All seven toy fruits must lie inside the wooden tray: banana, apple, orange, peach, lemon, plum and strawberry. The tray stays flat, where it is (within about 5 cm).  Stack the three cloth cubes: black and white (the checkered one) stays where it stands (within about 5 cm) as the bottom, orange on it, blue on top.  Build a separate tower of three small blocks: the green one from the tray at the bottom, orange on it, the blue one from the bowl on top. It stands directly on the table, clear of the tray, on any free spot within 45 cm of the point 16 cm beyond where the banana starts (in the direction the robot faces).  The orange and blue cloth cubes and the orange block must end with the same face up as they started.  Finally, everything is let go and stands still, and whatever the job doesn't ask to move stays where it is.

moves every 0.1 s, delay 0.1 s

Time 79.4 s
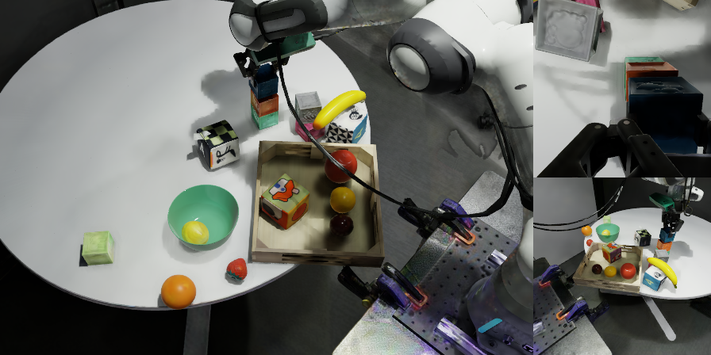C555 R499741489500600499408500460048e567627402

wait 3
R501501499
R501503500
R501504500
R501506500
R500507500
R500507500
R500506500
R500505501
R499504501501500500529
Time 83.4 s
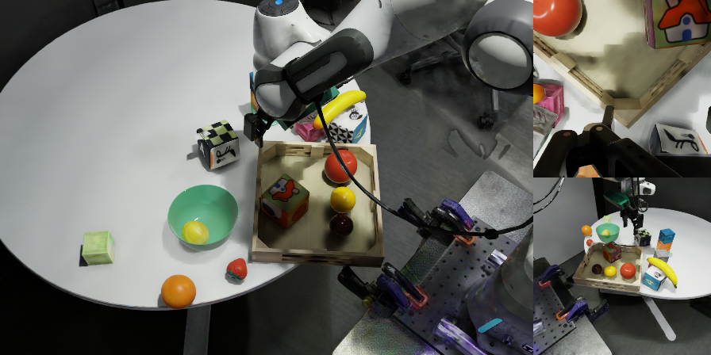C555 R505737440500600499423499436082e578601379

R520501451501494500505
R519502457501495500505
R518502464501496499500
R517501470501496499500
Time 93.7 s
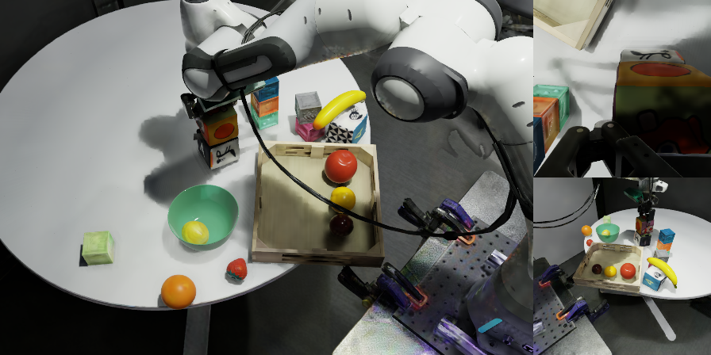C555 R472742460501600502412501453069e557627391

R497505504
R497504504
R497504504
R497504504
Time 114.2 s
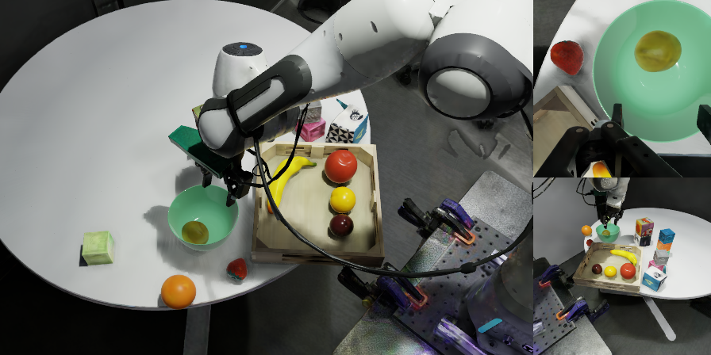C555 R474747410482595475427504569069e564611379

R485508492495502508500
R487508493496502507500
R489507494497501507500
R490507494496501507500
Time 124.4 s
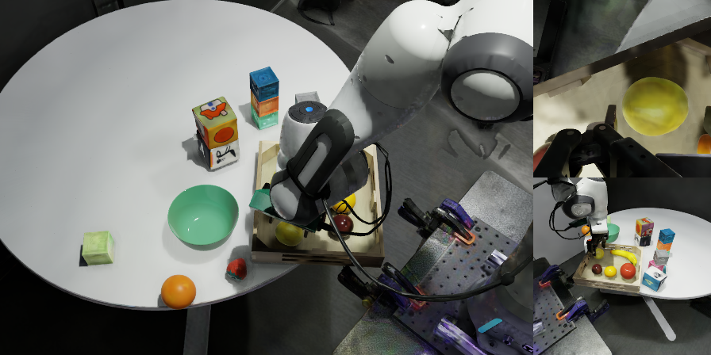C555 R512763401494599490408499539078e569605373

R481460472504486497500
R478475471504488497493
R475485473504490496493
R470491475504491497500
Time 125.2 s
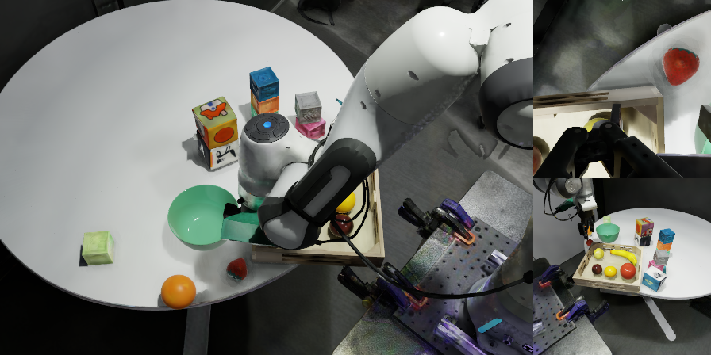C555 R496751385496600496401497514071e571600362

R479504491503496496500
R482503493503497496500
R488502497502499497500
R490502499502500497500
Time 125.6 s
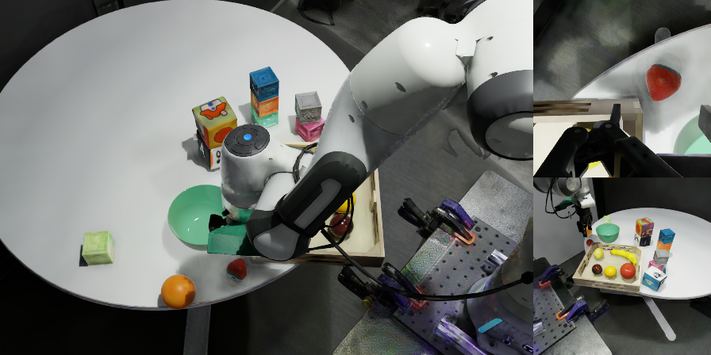C555 R490752381497600498400497507071e568602360

R492501500502500497500
R493500500503500497500
R492500499503500497500
R493500498503500497500
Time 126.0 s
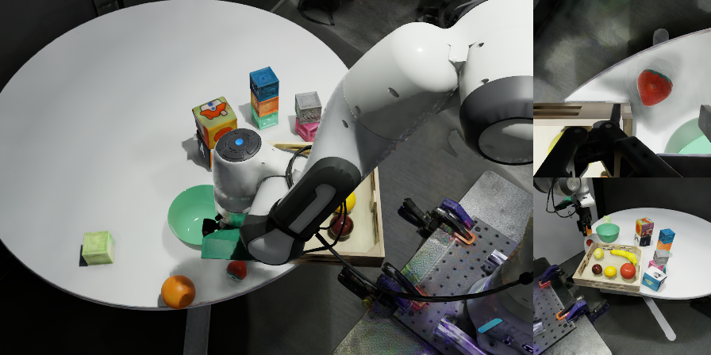C555 R487752379497600498400497505071e566603360

R493500498502500497500
R495500500502501497500
R497500502502501497500
R499500504502502497500
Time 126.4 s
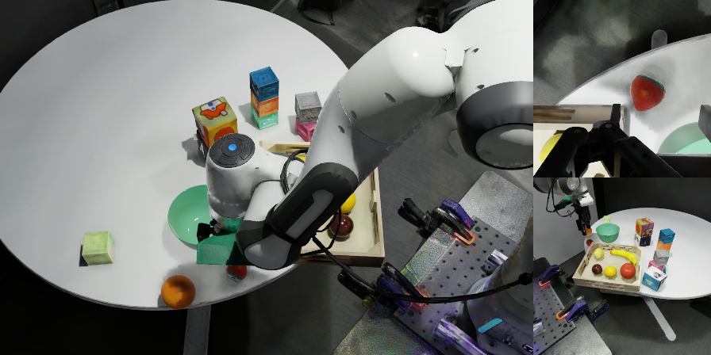C555 R485752378497600499400497503071e565604359

R500500504502502497500
R501499504502502497500
R501499504502502497500
R500499503502502498500
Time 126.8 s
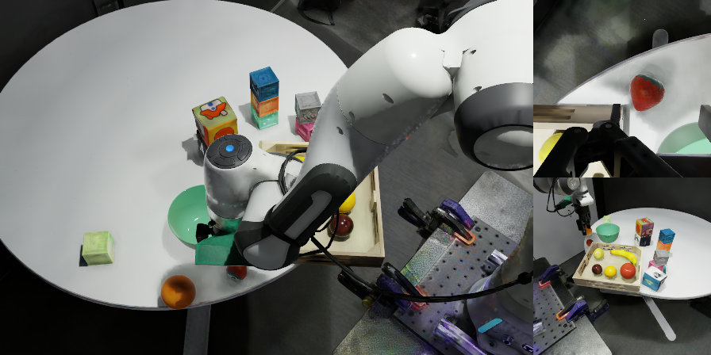C555 R485753378498600499400498503071e564604359

R500500502
hold
hold
hold
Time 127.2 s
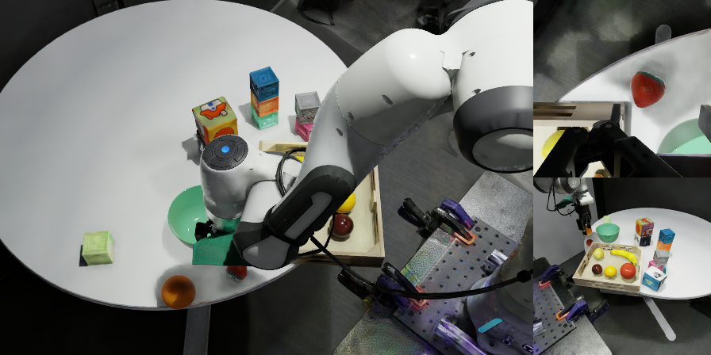C555 R485752379500600501400500505071e564604358

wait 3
R497508500
R495517501
R495530501
R495538501
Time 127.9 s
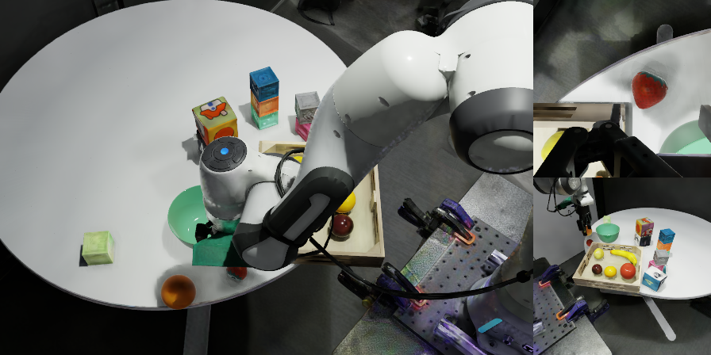C555 R485754379501600501400501505071e563606358

R495536500
R495534500
R494528499
R493523498
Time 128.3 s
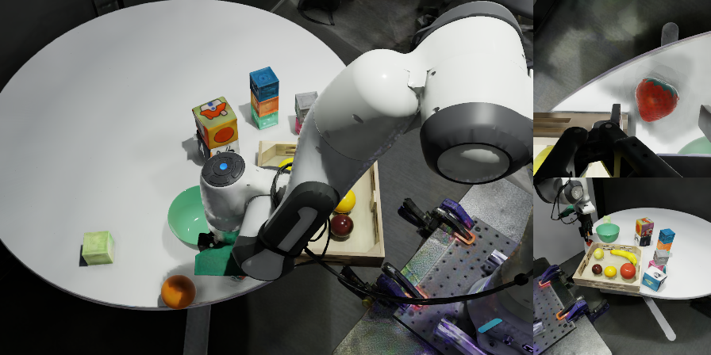C555 R486764379502600502400502505071e557611359

R493518498498500503500
R494514497498500503500
R495512497498500503500
R496511497498500503500
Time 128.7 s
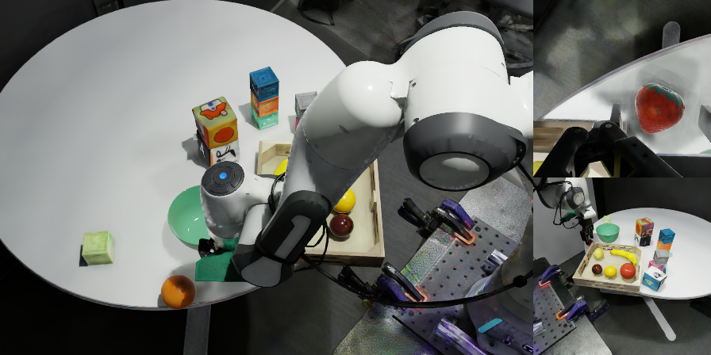C555 R485770380502600502400502504071e553615359

R497511497498500503500
R497509497498501503500
R497507497498501503500
R496505498498501503500
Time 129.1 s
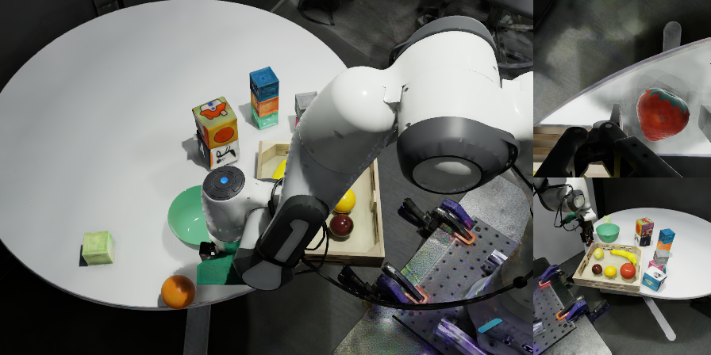C555 R486772379503600502400502504071e552616359

R496503497498501503500
R496502497498501503500
R497502497498501503500
R497502497498501503500
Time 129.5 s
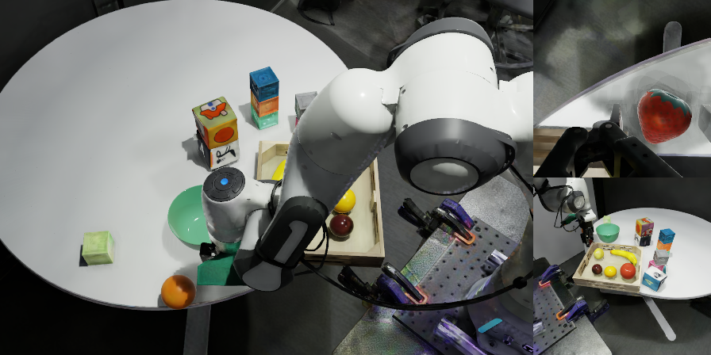C555 R486773379502600502400502504071e552617360

R498502498498500502500
R499502498498500502460
R500501498498500502460
R500501499499499502460
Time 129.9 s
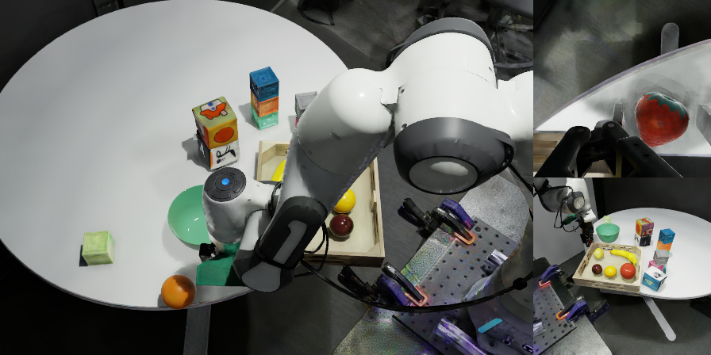C555 R485773379501600501400501506063e552617360

R501500500499499501460
R502500500499498501460
R503500499499498500460
R503500499500498500460
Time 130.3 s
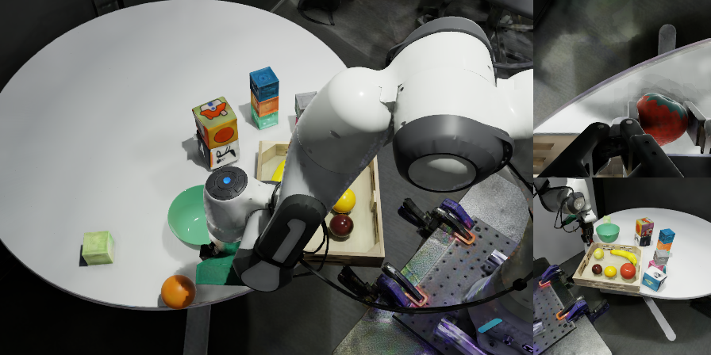C555 R485773379500600501400500506045e551617361

R503500499500499500460
R503500499
R503500499
R503500499
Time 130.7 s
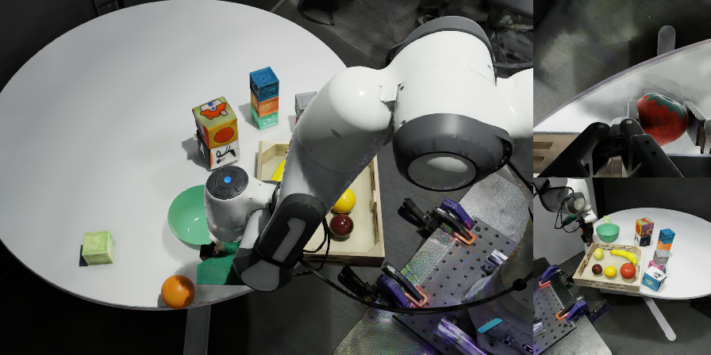C555 R485773379500600500400500505045e552617361

R503500499
R503500499
R503500499
R503500499
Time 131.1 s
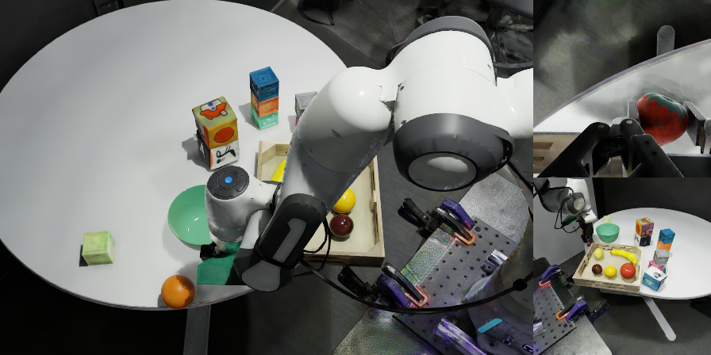C555 R485773379499600500400499505045e552617361

R508490498500499499490
R513481497500498499490
R513468498500491499490
R509456501500484500490
R508448505500478500490
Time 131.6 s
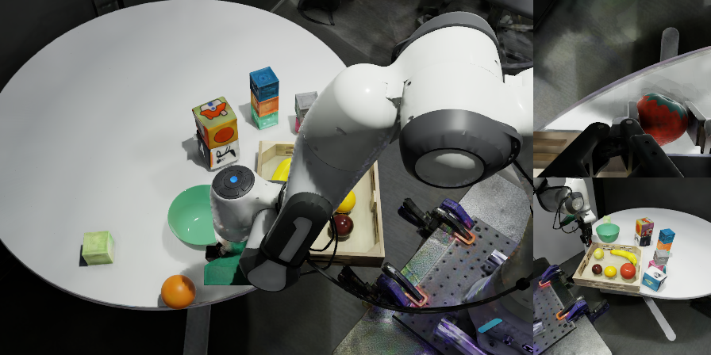C555 R488771378500600500400500500044e554615361

R510446508500475500490
R517449513500474500490
R521454516501473500490
R527461520501473499490
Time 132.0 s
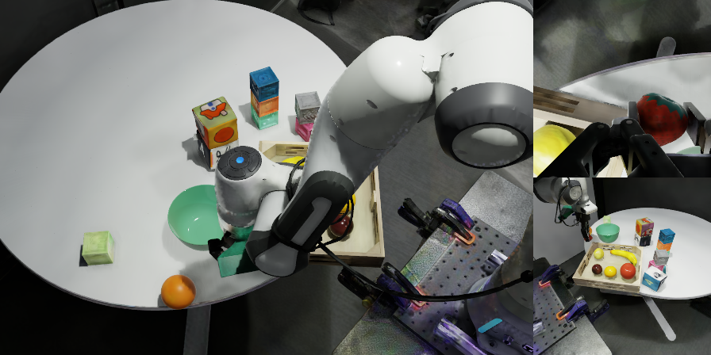C555 R490760380499600499403499476044e562607362

R530466522501472499490
R534471525501472499490
R537475528501472500490
R539479531501473500490
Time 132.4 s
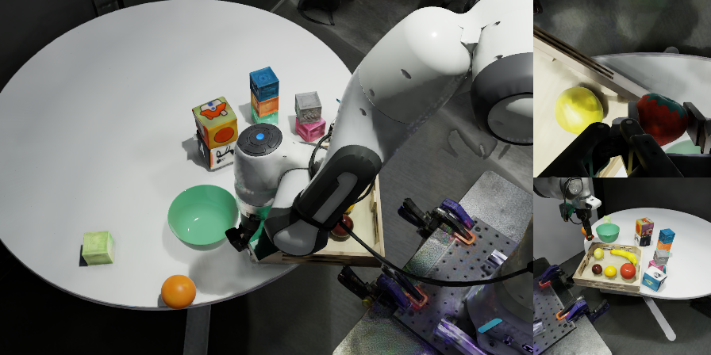C555 R499753385500600499413499451044e571601364

R540482532501473500490
R528485524502481501490
R526487525502480501490
R524489526502478502490
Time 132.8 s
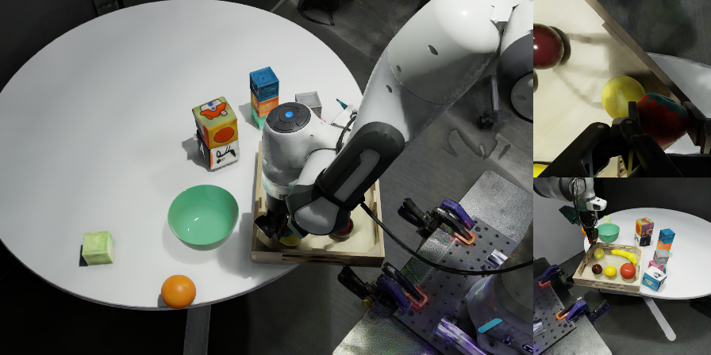C555 R511751393501600498427500431044e578597367

R525493530502475502490
R526497533502474502490
R524503531502473502490
R521508527502473502490
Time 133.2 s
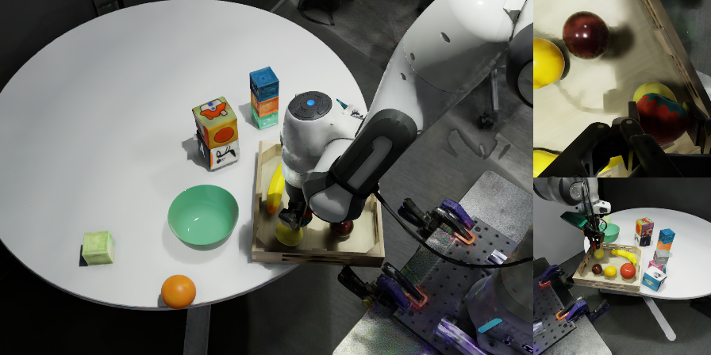C555 R520752400501600498446499416044e581596369

R515515523502472502490
R511521520502472502490
R504529517502473502490
R500531515501476502490
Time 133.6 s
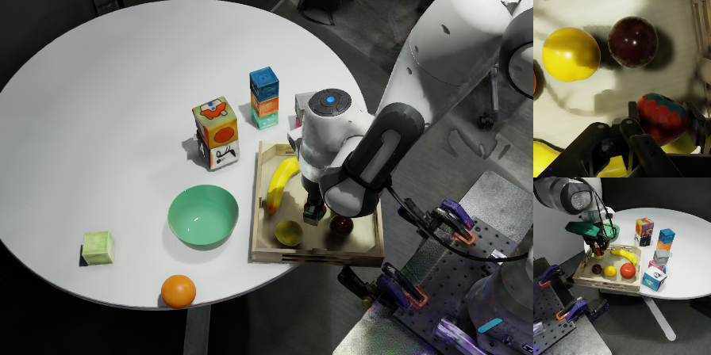C555 R527756405501600499471499404044e582597373

R495527512501482502490
R492524512501486502490
R488520512501489502490
R486516513501491501490
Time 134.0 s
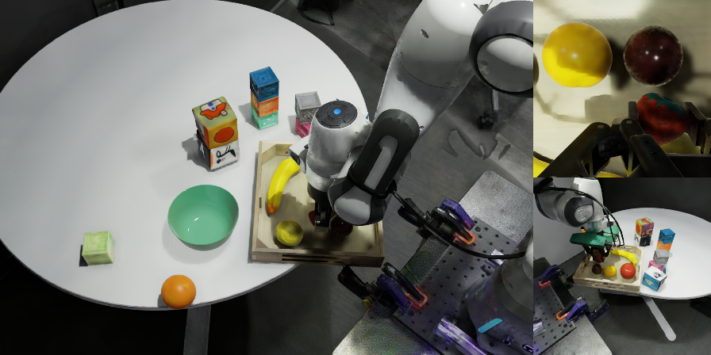C555 R530764405501600499489499401044e578601379

R486514514502494501490
R487513514502496501490
R488512514502498502490
R489512514
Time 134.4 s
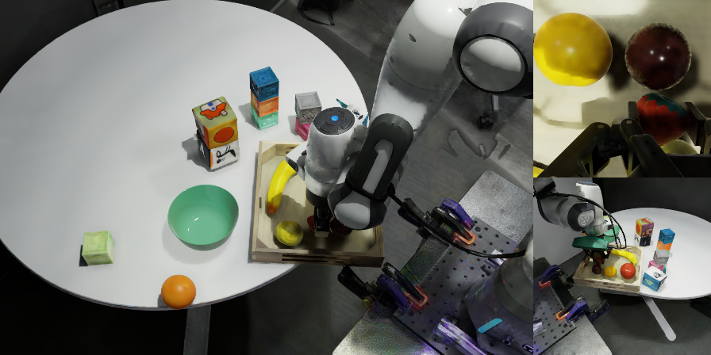C555 R530768405501600498494498400044e575604381

R489509515
R489506515
R489504515
R489503515
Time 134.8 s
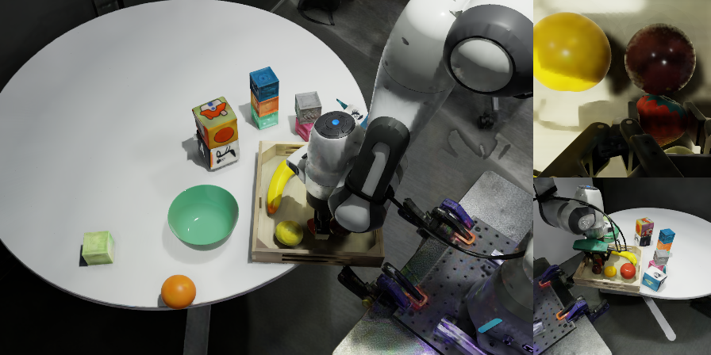C555 R530771405501600498494498400044e573606383

R490503514
R490502514
R490502514
R490502514
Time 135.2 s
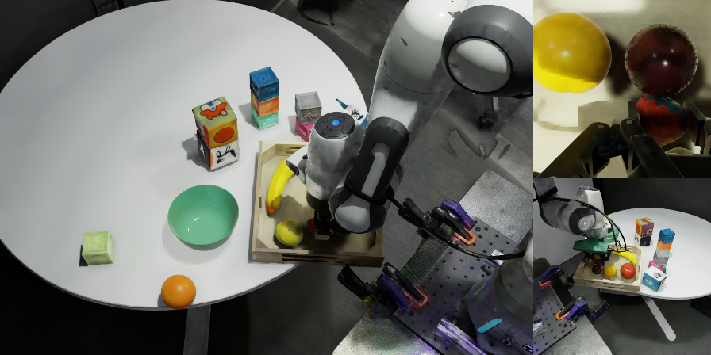C555 R530771405501600498494498400044e573606383

R490501514
R491502512502499501517
R494502507501500500517
R496502502501500500517
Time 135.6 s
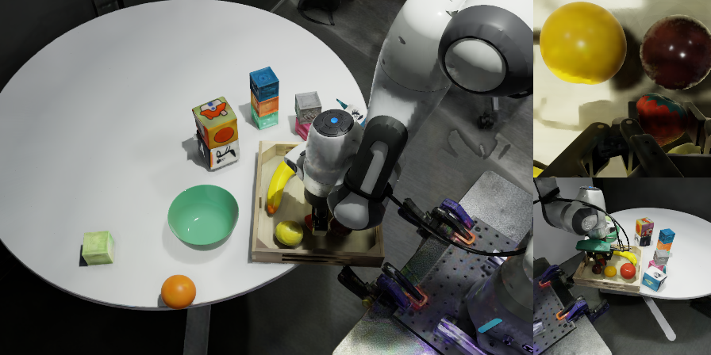C555 R528771408500600499496499400047e572607384

R498501499500501500511
R500500498
R501499498
R501498498
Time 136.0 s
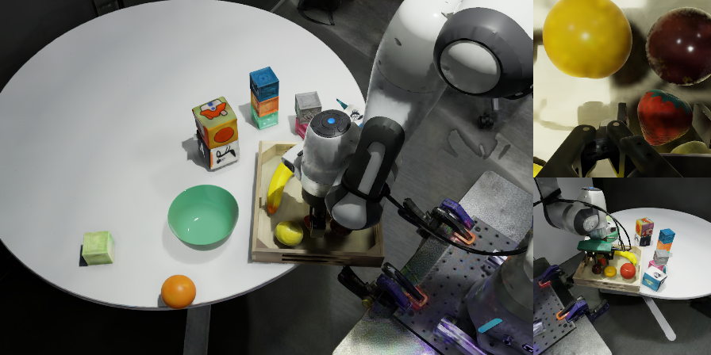C555 R528772408500600500496500400062e571608384

R501498498
R501498498
R501498498
R501498498
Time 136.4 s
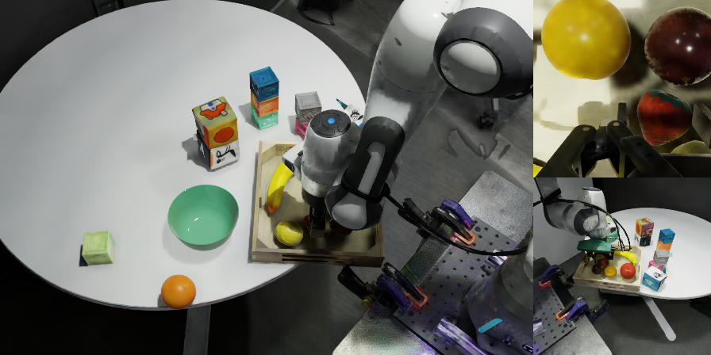C555 R528772408500600500495500400062e571608384

R501498498
R501498498
R501498499
R501498499
R506488497
R510478494
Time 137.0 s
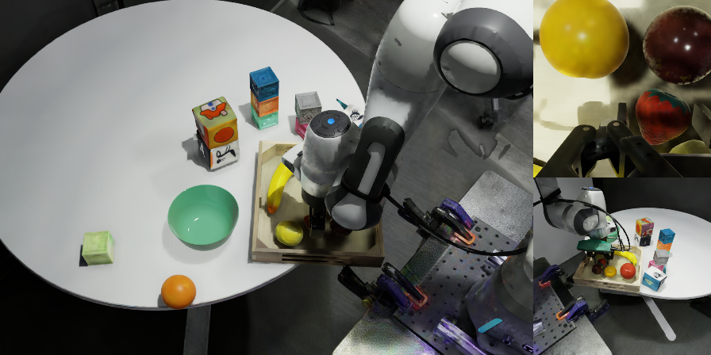C555 R527772408500600500495500400062e572607384

R504459491500502500500
R496443490501503499500
R484444485500504499500
R475450481500504499500
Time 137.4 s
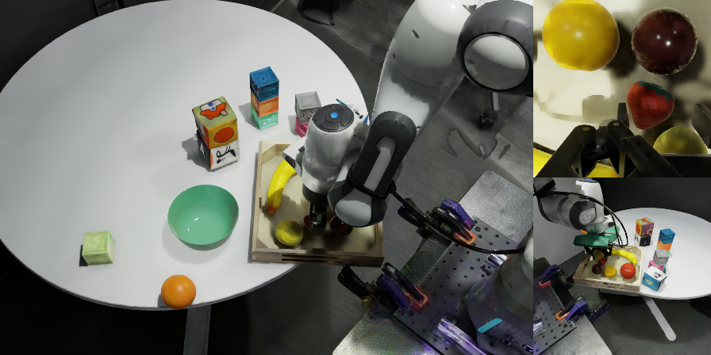C555 R526764406499600500494500400062e577602380

R472461477500504499500
R468475475499504498508
R463485474499504498508
R457491475499503498505
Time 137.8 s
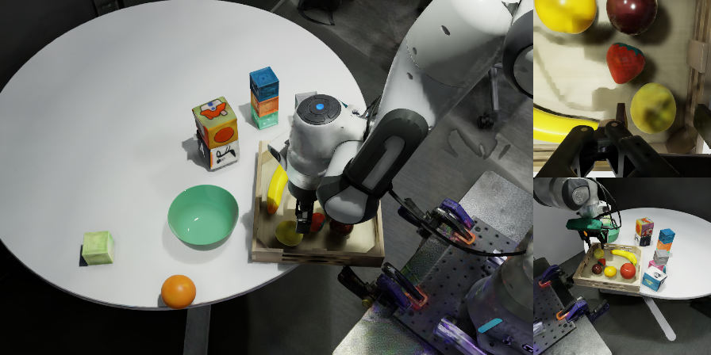C555 R518753400498600501491501400067e582596372

R467496483499503498500
R465499483498502498500
R463503483498503498500
R457504479498503498500
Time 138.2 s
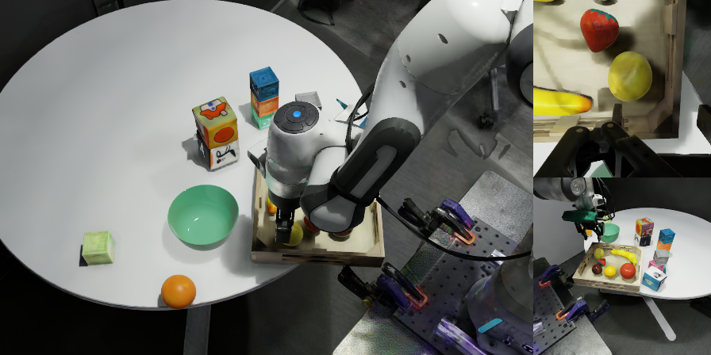C555 R508750394498600502489501401069e580597369

R464506483498502497500
R462506481498502497507
R460506481498502497507
R455506479499503498505
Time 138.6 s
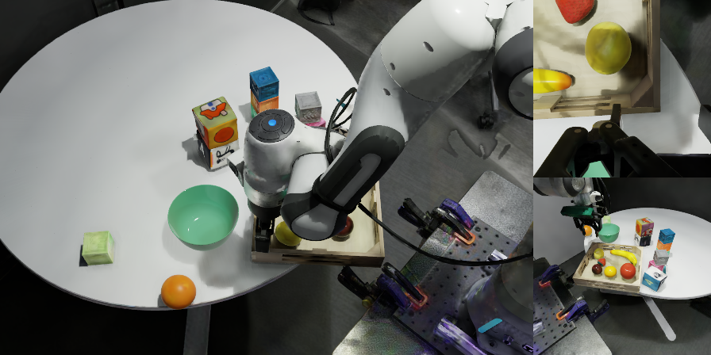C555 R499749388498600501487501401074e576599368

R464506483499502498500
R463507482499502497500
R461507481499502497500
R455506479499502497500
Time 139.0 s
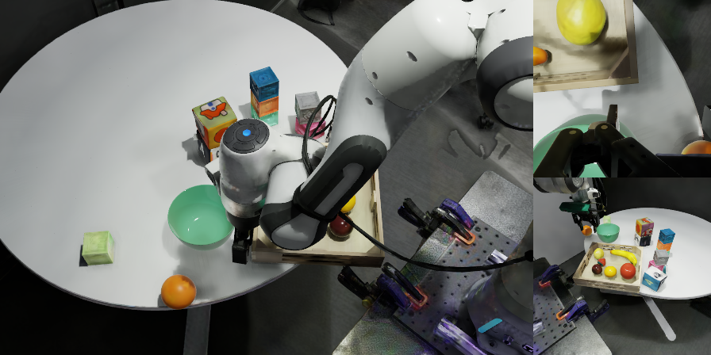C555 R489749383497600500484500401076e571601367

R463507483499501497500
R462507482499502497507
R461508481500502497507
R455507479500502497505
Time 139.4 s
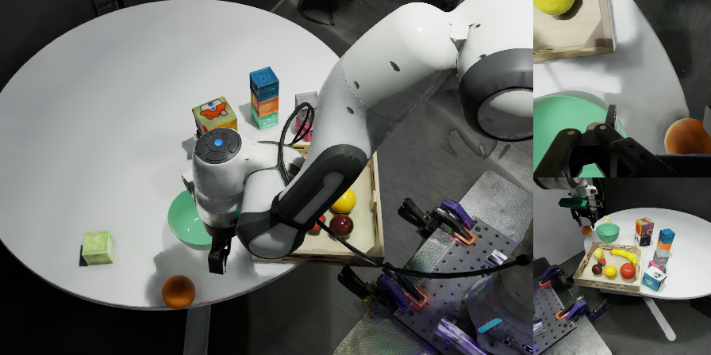C555 R479748377497600500482500402081e566604366

R464508482500501497500
R465508483500501497500
R468509485500502497500
R468508487500502497500
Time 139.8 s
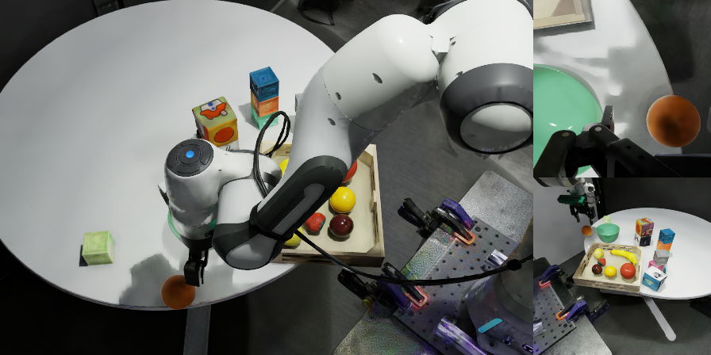C555 R469748372497600500480499402083e562608365

R471508487500501497500
R474508489
R481509492
R484509494500500497505
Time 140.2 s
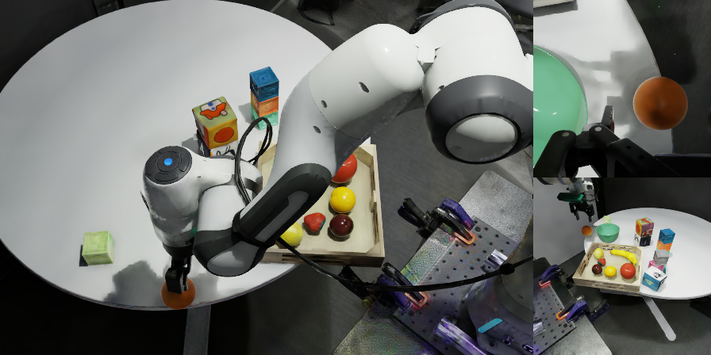C555 R462748368497600500479499402083e558611364

R487509494500501497505
R487508494500501497505
R487507493
R487507493
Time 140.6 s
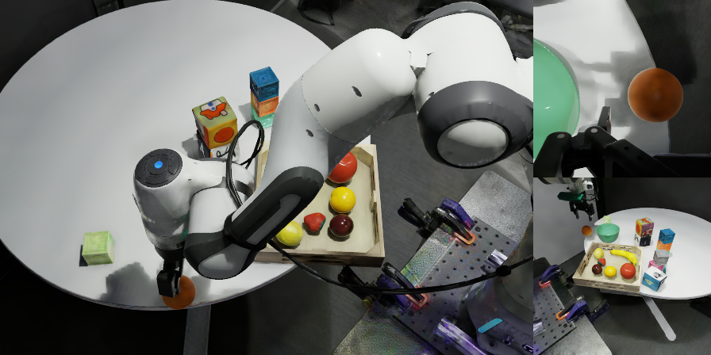C555 R459748367497600499478499402088e556613364

R487507493
R490508494
R493508495
R495508496
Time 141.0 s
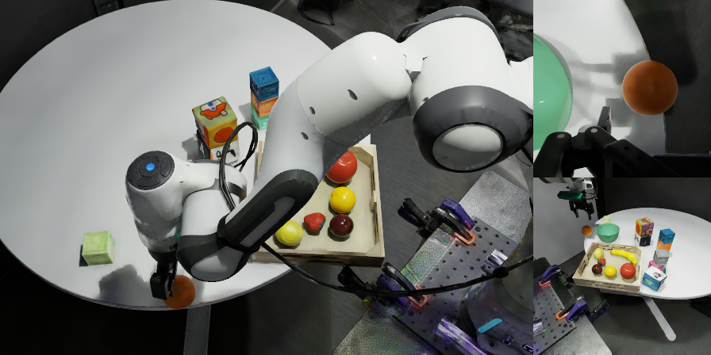C555 R456748366497600499478499403088e555614364

R496508497
R497508497
R497508497
R497507498
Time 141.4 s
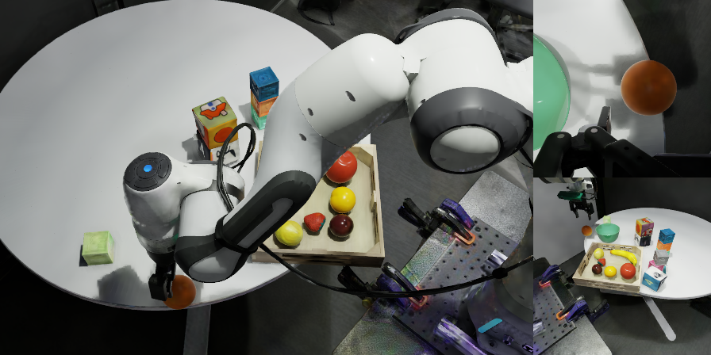C555 R456748365498600499478499402088e554615364

R497505499
R498503501
hold
hold
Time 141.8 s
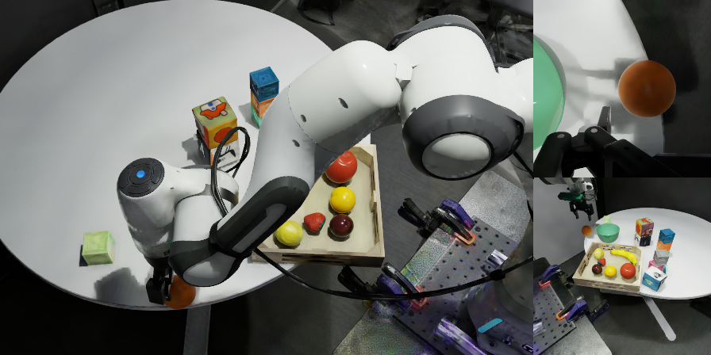C555 R455750365500600500478500402088e553616363

R501498500
R502498499
R502498499
R502498499
R502498499
R502498499
R502498499
R499508500
R497517500
R497531500
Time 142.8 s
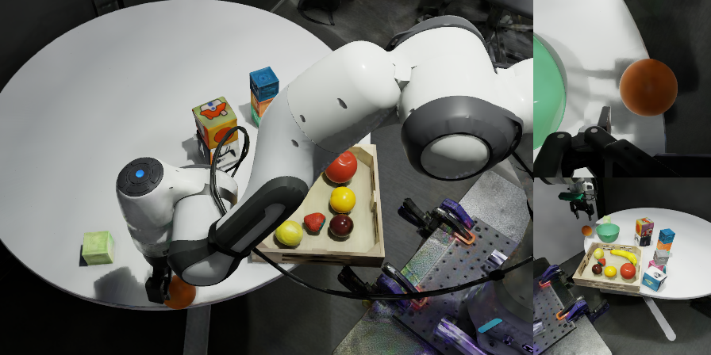C555 R455750365500600500478500402088e552617363

R496541500
R494539501
R491537501
R490532502
